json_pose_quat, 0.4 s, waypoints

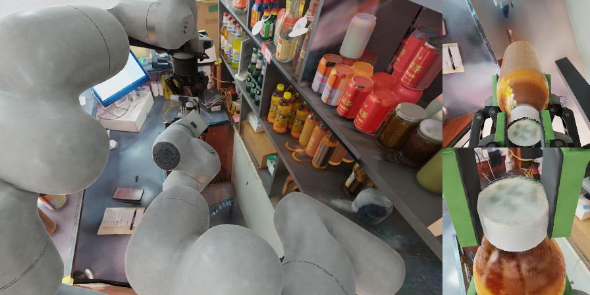R 538 -60 561, 84 -28 -46, -32 -95 -1, 60. L 537 -61 652, -1 1 -100, -31 -95 -1, 30. Camera -129 6 1144, 65 -18 -74, -26 -97 0
{"right": {"position": [0.538, -0.060, 0.561], "rotation": [0.081, 0.843, -0.141, 0.513], "gripper": 0.060}, "left": {"position": [0.537, -0.061, 0.652], "rotation": [0.006, -0.987, 0.158, 0.007], "gripper": 0.030}}

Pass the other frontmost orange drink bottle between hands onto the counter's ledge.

{"right": {"position": [0.538, -0.060, 0.563], "rotation": [0.084, 0.843, -0.137, 0.513], "gripper": 0.088}, "left": {"position": [0.535, -0.059, 0.650], "rotation": [0.000, -0.987, 0.158, 0.001], "gripper": 0.009}}
